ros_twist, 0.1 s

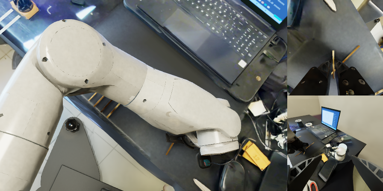R 250 -417 250, 76 26 -60, 35 -94 3, 82. L 314 -94 14, 6 3 -100, -47 88 0, 3. Camera 138 50 862, 27 1 -96, 32 -94 8

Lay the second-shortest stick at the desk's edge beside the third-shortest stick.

right_twist: {linear: {x: 0.000, y: 0.000, z: 0.000}, angular: {x: 0.00, y: 0.00, z: 0.00}}
right_gripper: {position: 0.082}
left_twist: {linear: {x: 0.001, y: -0.003, z: 0.066}, angular: {x: 0.00, y: 0.00, z: 0.00}}
left_gripper: {position: 0.000}
